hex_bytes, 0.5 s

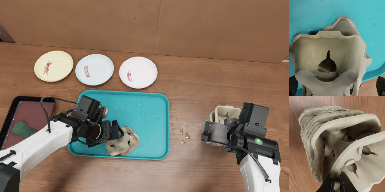R 300 669 226, 19 87 45, 13 -48 87, 8. L -107 774 238, 50 86 8, 85 -51 11, 86. Camera 847, 2 88 47, 100 -2 0

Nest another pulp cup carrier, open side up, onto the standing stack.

7FB8098018077FA805FFF7F77FD7F97FB80A8161FB
